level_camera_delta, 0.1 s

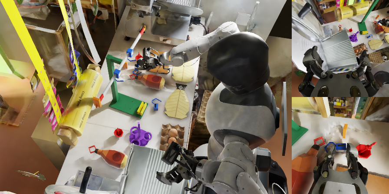R -40 1296 1081, -93 36 1, 0 -1 100, 34. L 77 936 343, -70 58 42, 50 -2 87, 121. Camera 1335, 0 84 55, 100 -1 0

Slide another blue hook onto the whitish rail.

R498473500500500502487
